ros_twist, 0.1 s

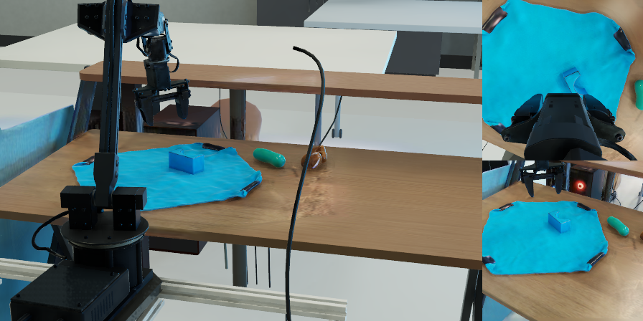R 400 82 105, 3 -9 -100, 67 -74 8, 52. Camera -774 -407 453, 91 27 -32, 29 -96 0

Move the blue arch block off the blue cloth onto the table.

twist: {linear: {x: 0.031, y: -0.010, z: -0.040}, angular: {x: -0.19, y: 0.21, z: 0.64}}
gripper: {position: 0.052}
